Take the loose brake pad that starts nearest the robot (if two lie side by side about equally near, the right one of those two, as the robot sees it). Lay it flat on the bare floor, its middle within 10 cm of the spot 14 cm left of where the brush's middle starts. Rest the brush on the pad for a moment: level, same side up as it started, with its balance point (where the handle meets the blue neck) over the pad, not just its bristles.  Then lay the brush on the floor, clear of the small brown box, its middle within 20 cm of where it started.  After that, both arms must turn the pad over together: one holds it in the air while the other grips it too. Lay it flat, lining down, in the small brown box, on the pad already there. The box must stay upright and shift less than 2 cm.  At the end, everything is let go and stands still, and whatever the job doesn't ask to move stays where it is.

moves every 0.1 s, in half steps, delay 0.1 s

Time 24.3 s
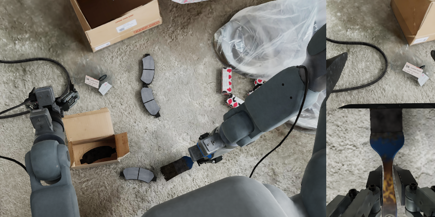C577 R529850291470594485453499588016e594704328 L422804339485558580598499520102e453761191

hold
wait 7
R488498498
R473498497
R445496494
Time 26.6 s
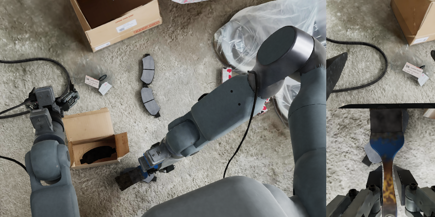C577 R493851283470594485452499588016e571716327 L422804339485558580598499520102e453761191

R466510488
R482512496
R491518501
R492514499499500502520
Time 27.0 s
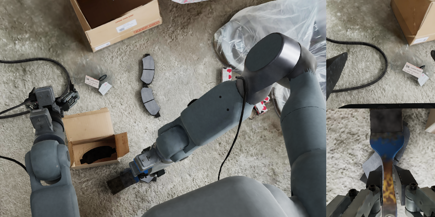C577 R487853280470594485452499588016e566719325 L422804339485558580598499520102e453761191

R496506499499500502520
R497502501500500500517
R500500500500500500506e491496501
hold
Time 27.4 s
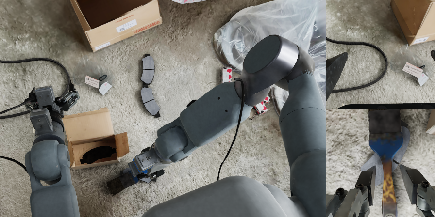C577 R487855280470594484452499588034e565720325 L422804339485558580598499520102e453761191

hold
R496500499
R496490499
R498482499
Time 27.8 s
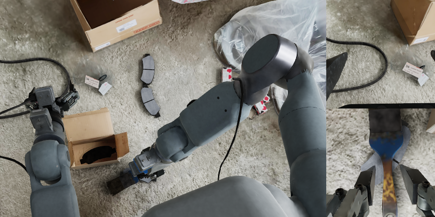C577 R487854280470594484452499588035e565719325 L422804339485558580598499520102e453761191

R499470502
R499460504
R497462503
R496470501
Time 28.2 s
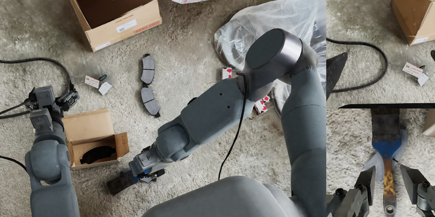C577 R487849280470594484452499588035e566716327 L422804339485558580598499520102e453761191

R497484501
R497494503e492490506
R499498504e490492503
hold
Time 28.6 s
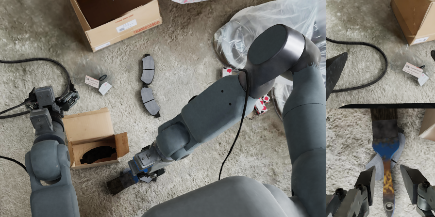C577 R487846280470594484452499588035e567714328 L422804339485558580598499520102e453761191

hold
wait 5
R498510499
R501520498
R501534498
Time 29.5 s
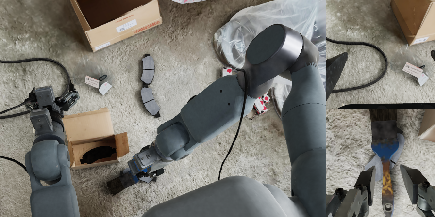C577 R486847280469594484452499588035e566714328 L422804339485558580598499520102e453761191

R501540498
R499536497
R500530500
R500516500501498498465
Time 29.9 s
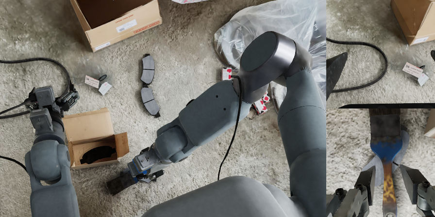C577 R486853280469594485452499588035e564718326 L422804339485558580598499520102e453761191

R502506501501498498465
R502502501500500500475
R503502503500500500484
R503502503500500500484
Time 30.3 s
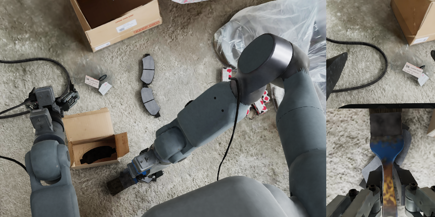C577 R486854279470594484451499587016e563719325 L422804339485558580598499520102e453761191

R501502503500500500484
R503492503
R504484501
R503470503
R499460502
R497462503
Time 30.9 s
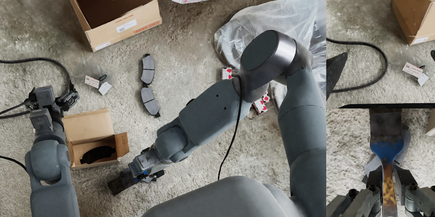C577 R487851280470594484451499587016e564717327 L422804339485558580598499520102e453761191

R497470501
R500486500
R497494501
hold
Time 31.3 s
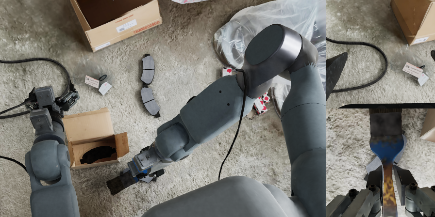C577 R487846280470594484451499587016e566714328 L422804339485558580598499520102e453761191

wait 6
R514498503500504500490
R526494505500510500490
R551490507500516500490
R563484507500520500490e562484504
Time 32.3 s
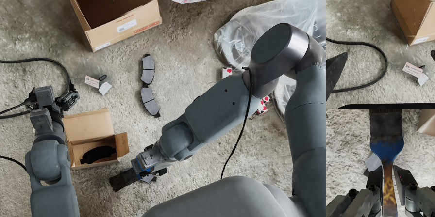C577 R490845282469594487456498590016e570713328 L422804339485558580598499520102e453761191

R550488502498516499490e539482505
R551492500498514499490
R561496508500520500490
R573500508499522497490
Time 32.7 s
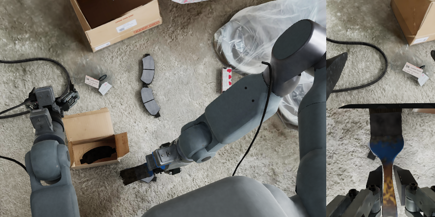C577 R501843284467594491468498595016e581711328 L422804339485558580598499520102e453761191

R570508500498522499490
R568516506499524502490
R571522503498522499490
R568526504499522497490
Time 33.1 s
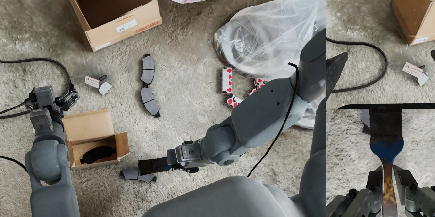C577 R514845286466594497485498599016e594711325 L422804339485558580598499520102e453761191

R565530507498522499490
R566532505498520499490
R546544507501514498490
R525552502501510498490
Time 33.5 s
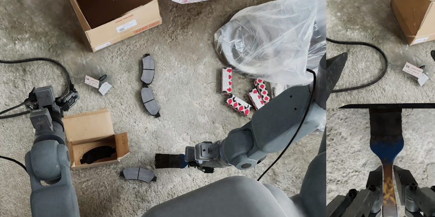C577 R526850288466594501500499600016e603712321 L422804339485558580598499520102e453761191

R510538501e503526484
R504524501e504518489
R499520502
R500516500500500500520
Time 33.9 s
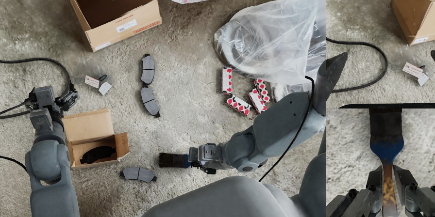C577 R529857288466594502503499600016e603717318 L422804339485558580598499520102e453761191

R498506499499498502520
R498502499499498502517
R502502501500500500506
hold
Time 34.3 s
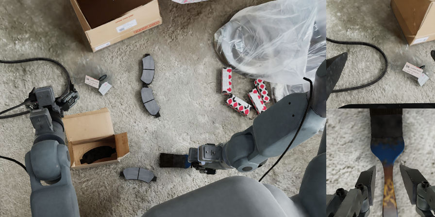C577 R528858288466594502503499600034e603717318 L422804339485558580598499520102e453761191

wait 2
R503492499
R503484499
R501470498
R503460499
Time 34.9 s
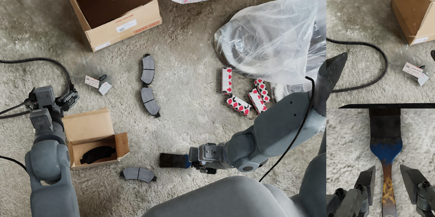C577 R529856288466594502503499600035e604716318 L422804339485558580598499520102e453761191

R501464498
R499472496
R499486496
R501496496
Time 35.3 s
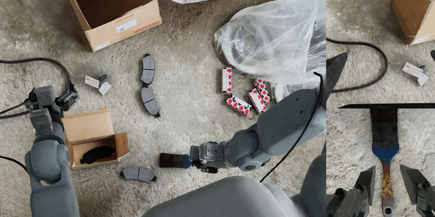C577 R529850288466594502503499600035e607712319 L422804339485558580598499520102e453761191

hold
hold
R489498496500500500505
R475494494500502500505
R446490486500502500514
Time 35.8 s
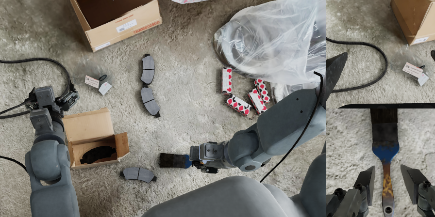C577 R528850288466594503504498600037e606713319 L422804339485558580598499520102e453761191

R428486482500502500511
R438486483499502502508
R441488486499502502512e476526496
R436490484499504502510
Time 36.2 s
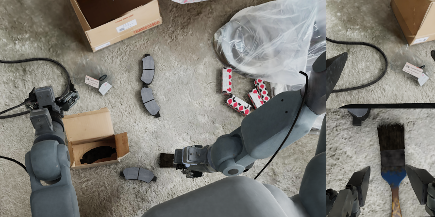C577 R517848285467594503506498600050e600717320 L422804339485558580598499520102e453761191

R420486481499504502507
R453492490
R452490492499502502505
R443490489500504500505
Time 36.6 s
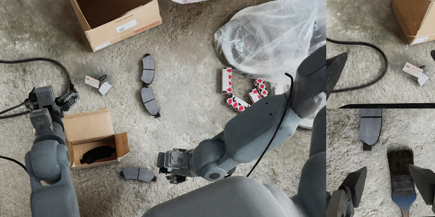C577 R506846282467594504508499600058e593722319 L422804339485558580598499520102e453761191

R425486483
R451492490501502503500e453508507
R462494493e457502509
R464494494500502500500
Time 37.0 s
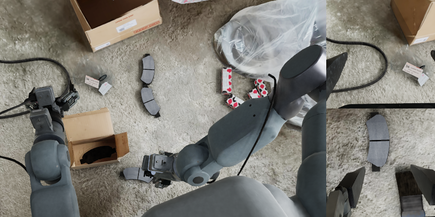C577 R495844280466594505511499599062e585725319 L422804339485558580598499520102e453761191

R462494493
R467494497
R474496495500502500500e464498507
R480496495e465492511
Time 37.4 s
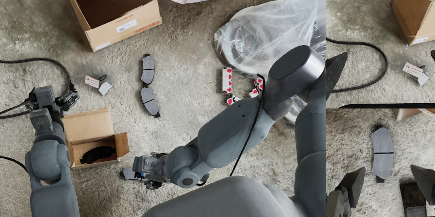C577 R489843278466594505512499599062e579726320 L422804339485558580598499520102e453761191

R483498501
R487500500
R485498499
R484496499e473496506
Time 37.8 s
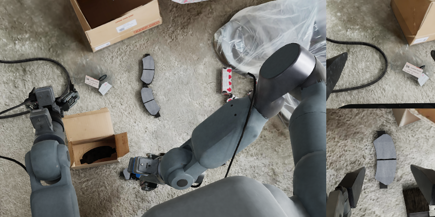C577 R486842278467594505512499599062e574726321 L422804339485558580598499520102e453761191

R482496498502502501500e471494505
R489498501
hold
hold
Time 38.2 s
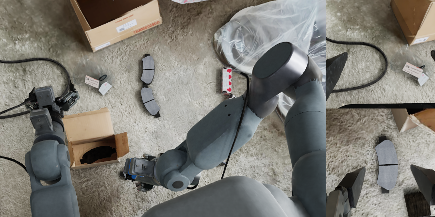C577 R483842277466594506513499599062e571725322 L422804339485558580598499520102e453761191

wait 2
R497510501
R496522501
R492544499
R490558499
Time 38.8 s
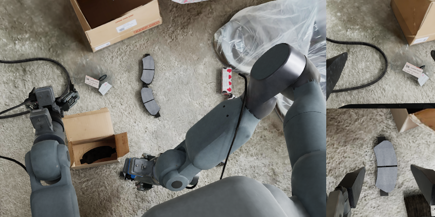C577 R482845278466594506513498599062e570727321 L422804339485558580598499520102e453761191

R490562503
R492558504
R495546503
R497534501e503524480
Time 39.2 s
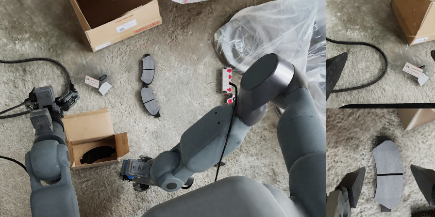C577 R480856278466594506513499599062e566731317 L422804339485558580598499520102e453761191

R500518500500500500460e509516486
R501506498498502499460
R499500502498500499460
R499500502500500500460
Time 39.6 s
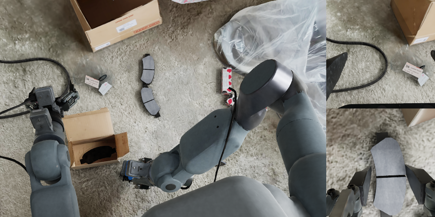C577 R480859278467594506513498599046e566734315 L422804339485558580598499520102e453761191

R499500502500500500460
R500500500500500500460
R500490500
R500482500
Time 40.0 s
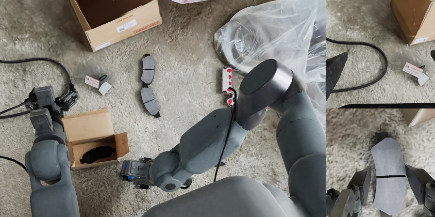C577 R480859278467594506513499599046e566734315 L422804339485558580598499520102e453761191

R498466499
R496456501
R494460500
R492468497
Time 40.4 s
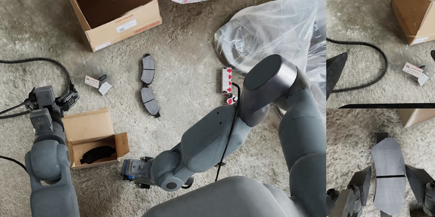C577 R481853278467594506513498599046e568731317 L422804339485558580598499520102e453761191

R494480498
R494490498
R496494501
R496496501
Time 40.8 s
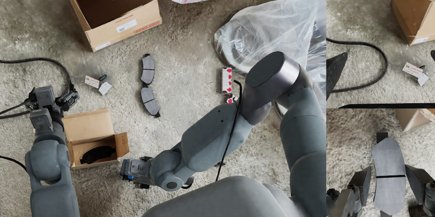C577 R481851278467594506513498599046e568730318 L422804339485558580598499520102e453761190

R496496501
R496496501
R496496501
R496496501
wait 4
R500488500496500505490 L504498493501502496500
R501474498493500508490 L509496486503504492500
R501452503489502515490 L512494470506508489500
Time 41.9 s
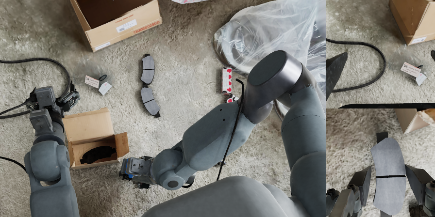C577 R481849278465594504513501599046e571729319 L423804339487558580598497518102e452760189

R499432502484502522490 L519492462508512484500e464474445
R499424510483502524490 L521492452508512482493e457468439
R494424513482500523490 L522490453508514482493
R492440510485500518490 L522496461506510483495
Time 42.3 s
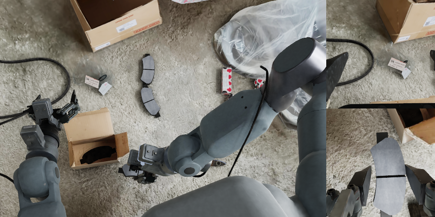C577 R481836279452587494513514598046e583721323 L427802331501554584598484509098e447756180

R492442518487502519490e558474498 L514494460507510485500
R490434518484500522490e565474495 L523490457508512482500
R490444522485502518490 L514496458505510485500
R488442523485502520490 L516496459508510484493e478472465
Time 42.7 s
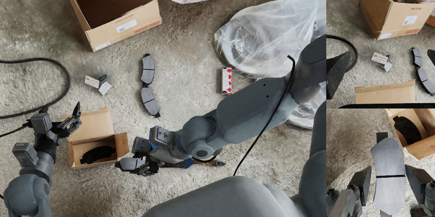C577 R479824282440579485510526596046e594715323 L432800324515548586596471500095e444751172

R488434523483502524490 L522492455508512482493e479470463
R494448525488502517490 L516502459505510487495
R492448525485502520490 L519496458506510483500
R488438523480502527490e542494483 L524490447510514476500
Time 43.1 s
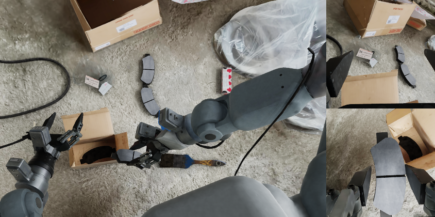C577 R477812286430567477506538592046e602710322 L437798316527540587591460490089e441747165

R490442537480504529490e539500479 L525494439511516474493
R491448533478502528490 L525498439508516475493
R492460529478502528490 L525496439508516475492
R493468532478504526490 L525494439510516476500
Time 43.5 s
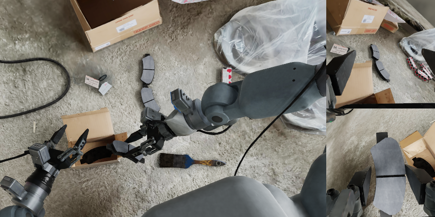C577 R475800291417546468497553585046e608710319 L444795305545526586580445475083e440743161

R495474528478504526490 L525496439510516476494
R494474525478502528490 L527496439509516473500
R492474523478502528490 L530498443509516473494
R494476525478502526490e488548479 L529498445508516475500
